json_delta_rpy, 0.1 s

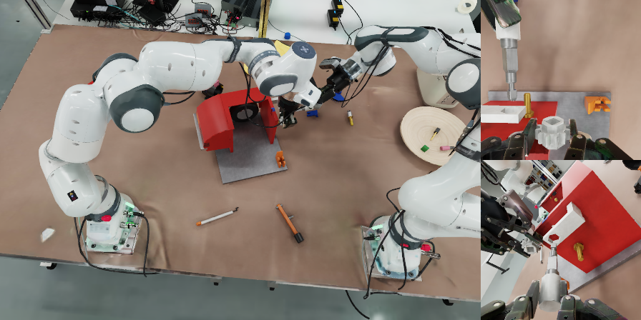R 447 -197 173, -62 71 -35, 66 23 -71, 24. L 351 -93 185, 1 3 -100, -94 -33 -1, 39. Camera -283 28 1110, 44 3 -90, 9 -100 1

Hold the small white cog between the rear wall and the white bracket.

{"right": {"grip": 0.00}, "left": {"grip": 0.00}}
